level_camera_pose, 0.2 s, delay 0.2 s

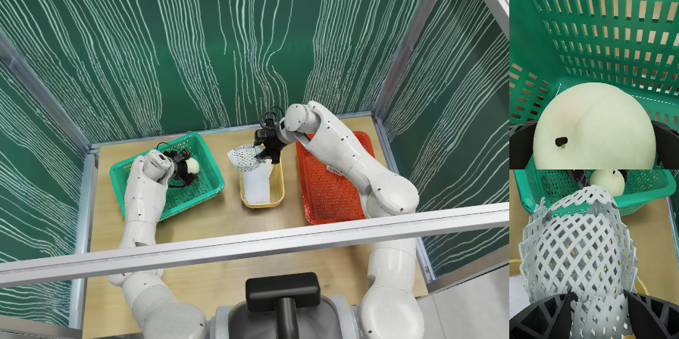R -13 1041 612, -56 82 8, -13 -18 97, 33. L -268 1185 629, 29 84 45, 64 18 -75, 73. Camera 1231, -2 89 46, 100 2 0
R497760403444582508487482597033 L433796407529584545564518425073

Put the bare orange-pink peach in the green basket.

R497770405443579523514482597000 L433796407529584545564518425032
